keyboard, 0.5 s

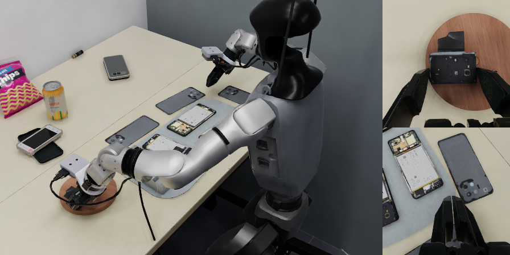R 59 845 1334, -58 77 -26, -40 1 92, 2. L -268 881 864, -42 84 33, 60 -1 80, 66. Camera 910, 0 61 79, 100 0 0

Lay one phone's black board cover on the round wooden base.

R> x1 L> f1 x7
